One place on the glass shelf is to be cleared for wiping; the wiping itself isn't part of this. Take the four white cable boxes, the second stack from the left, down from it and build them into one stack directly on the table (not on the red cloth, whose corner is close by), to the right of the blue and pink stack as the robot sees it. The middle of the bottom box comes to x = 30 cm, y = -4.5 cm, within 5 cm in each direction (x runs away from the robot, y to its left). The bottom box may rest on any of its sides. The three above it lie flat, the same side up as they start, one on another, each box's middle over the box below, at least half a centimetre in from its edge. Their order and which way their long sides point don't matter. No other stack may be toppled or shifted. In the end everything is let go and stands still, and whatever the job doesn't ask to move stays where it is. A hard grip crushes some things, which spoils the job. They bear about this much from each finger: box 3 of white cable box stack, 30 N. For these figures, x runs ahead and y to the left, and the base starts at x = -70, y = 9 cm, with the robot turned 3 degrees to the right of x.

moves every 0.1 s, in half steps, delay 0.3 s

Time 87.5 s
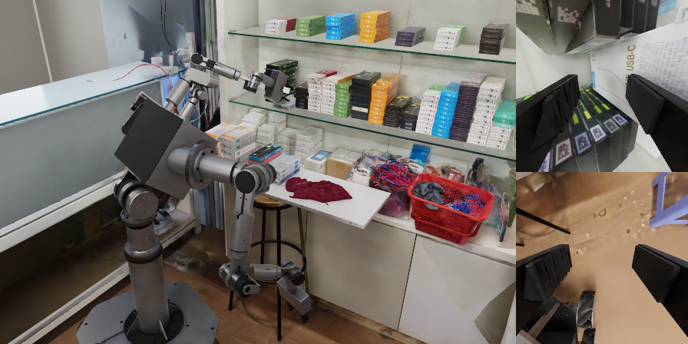C526 R543824571519597517562502421072e479723514 L541651780554550568468587461054e431600738 E500524

L488500476
L492502481
L489502482
L487500478
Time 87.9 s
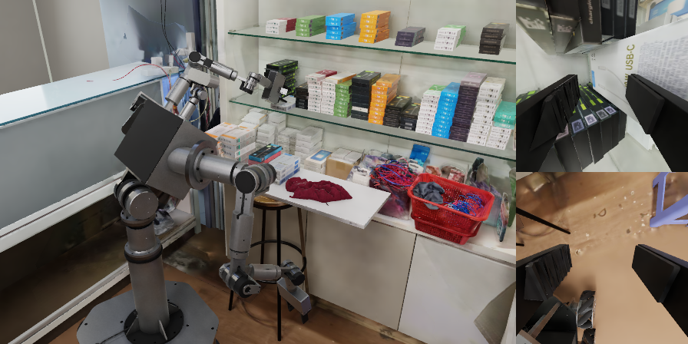C526 R543824571519597517562502421072e479723514 L537651776554550568469587461054e429598737 E500524

L486500475
L486500475
L487500478
L486500475
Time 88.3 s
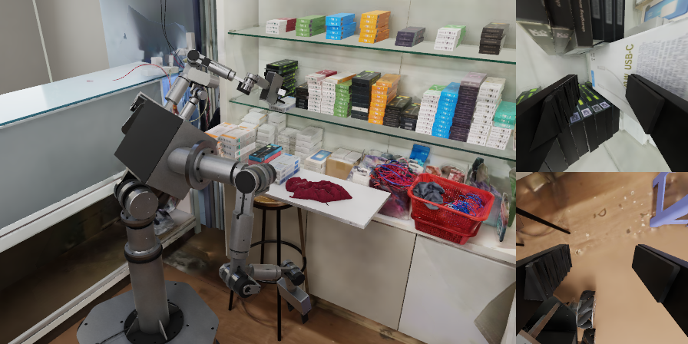C526 R543824571519597517562502421072e479723514 L534652771554550568469587461054e427596737 E500524

L489500482
L494490491
L496478492
L496476492
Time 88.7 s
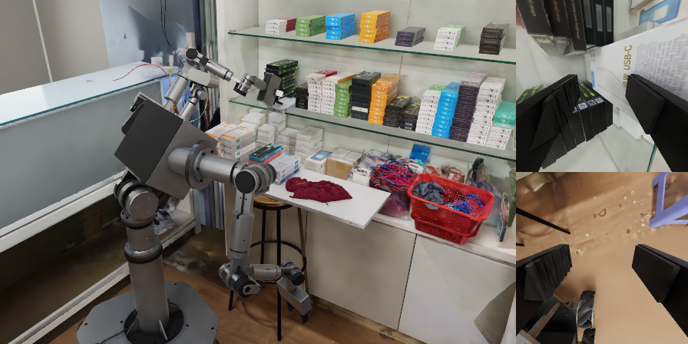C526 R543824571519597517562502421072e479723514 L532651767554550568469587461054e426594736 E500524

L492484487502500497500
L487494480508498493500
L485496476510498493500
L485498476510498493500
